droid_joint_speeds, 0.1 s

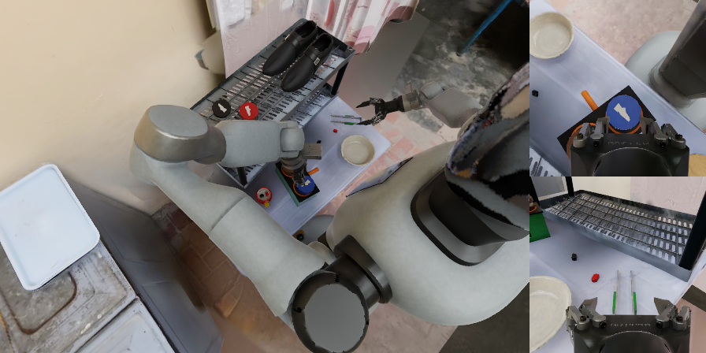R joints -69 42 24 42 23 28 -66, 359 -488 50, 55 60 -58, 74 -68 0, 86. L joints 152 78 -77 -105 -43 21 31, 255 -57 177, -21 -23 -95, -70 71 -2, 47. Camera 88 256 1091, 27 -21 -94, -62 -79 0

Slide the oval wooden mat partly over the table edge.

[0.00, 0.00, 0.00, 0.00, 0.00, 0.00, 0.00, 0.16, -0.03, 0.00, -0.01, -0.01, 0.00, 0.00, 0.01, 0.55]
